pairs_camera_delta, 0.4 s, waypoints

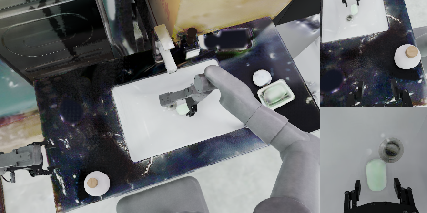R 108 -4 1078, -20 30 93, -27 -93 24, 62. L -305 144 751, 58 4 82, 21 96 -19, 52. Camera 1084, 0 -32 -95

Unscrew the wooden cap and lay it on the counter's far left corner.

R: position x=-20 y=-5 z=-76 rotation rx=-3.3 ry=-7.7 rz=+0.9 grip=-1 | L: position x=+29 y=+21 z=+2 rotation rx=-2.6 ry=-5.6 rz=+16.5 grip=-1
